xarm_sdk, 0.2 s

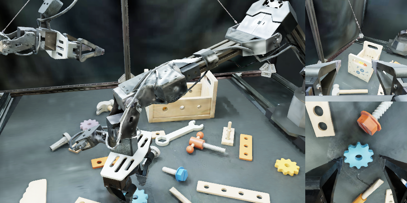R -148 55 20, 0 -2 -100, 84 -55 1, 61. L 168 112 235, 41 -89 -22, -90 -43 8, 61. Camera -589 108 469, 87 -18 -47, -20 -98 0
right.set_servo_cartesian([-147.5, 54.8, 19.9, 179.4, 0.9, 56.6])
right.set_gripper_position(850)
left.set_servo_cartesian([167.6, 111.9, 235.5, 159.2, -76.3, -44.1])
left.set_gripper_position(850)

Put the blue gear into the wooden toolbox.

right.set_servo_cartesian([-149.3, 53.9, 13.4, 179.4, 1.2, 56.7])
left.set_servo_cartesian([167.6, 111.9, 235.5, 159.4, -76.4, -44.4])
